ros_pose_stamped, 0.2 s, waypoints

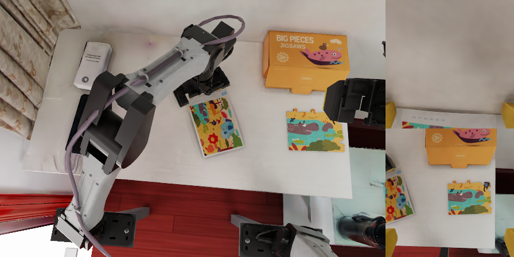R 271 -280 311, 47 1 -88, 2 -100 -1, 94. L 388 -7 12, 0 0 -100, 50 -87 0, 94. Camera 97 -7 698, 26 2 -97, 8 -100 0
right_pose: {position: {x: 0.2708, y: -0.2798, z: 0.3106}, orientation: {x: -0.971, y: -0.008, z: -0.240, w: 0.006}}
right_gripper: {position: 0.0940}
left_pose: {position: {x: 0.3876, y: -0.0074, z: 0.0125}, orientation: {x: 0.967, y: 0.256, z: -0.001, w: 0.000}}
left_gripper: {position: 0.0938}

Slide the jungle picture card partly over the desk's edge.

right_pose: {position: {x: 0.2709, y: -0.2798, z: 0.3107}, orientation: {x: -0.971, y: -0.008, z: -0.241, w: 0.006}}
left_pose: {position: {x: 0.3819, y: -0.0476, z: 0.0113}, orientation: {x: 0.992, y: 0.127, z: -0.003, w: 0.002}}
left_gripper: {position: 0.0940}
